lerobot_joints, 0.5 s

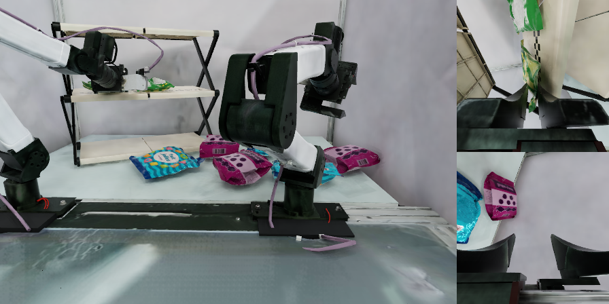R joints -30 27 35 -30 -4 -83, 205 -450 239, 84 -39 -37, 26 -30 92, 84. L joints -27 67 45 4 -31 80, 372 256 260, 96 11 -27, -26 -4 -96, 19. Camera -605 -178 324, 96 4 -28, 4 -100 0
{"right_j1.pos": -29.6, "right_j2.pos": 27.5, "right_j3.pos": 35.2, "right_j4.pos": -30.2, "right_j5.pos": -4.4, "right_j6.pos": -82.6, "right_grip.pos": 100, "left_j1.pos": -26.9, "left_j2.pos": 67.0, "left_j3.pos": 44.6, "left_j4.pos": 3.6, "left_j5.pos": -31.2, "left_j6.pos": 79.6, "left_grip.pos": 22}

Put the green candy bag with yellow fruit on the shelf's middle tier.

{"right_j1.pos": -29.6, "right_j2.pos": 27.5, "right_j3.pos": 35.2, "right_j4.pos": -30.2, "right_j5.pos": -4.4, "right_j6.pos": -82.6, "right_grip.pos": 100, "left_j1.pos": -24.6, "left_j2.pos": 73.7, "left_j3.pos": 45.3, "left_j4.pos": 13.2, "left_j5.pos": -33.1, "left_j6.pos": 77.3, "left_grip.pos": 0}
